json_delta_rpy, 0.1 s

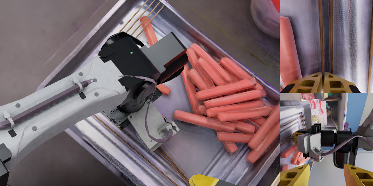R 200 -75 382, 25 97 -1, 1 1 100, 41. L 282 92 270, -4 2 -100, -91 41 4, 1. Camera 146 2 1001, 23 11 -97, 43 -90 0

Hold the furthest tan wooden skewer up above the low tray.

{"right": {"grip": 0.42}, "left": {"position": {"x": -0.5, "y": -1.2, "z": 10.2}, "rotation": {"roll": 1.7, "pitch": -0.5, "yaw": -0.1}, "grip": 0.00}}
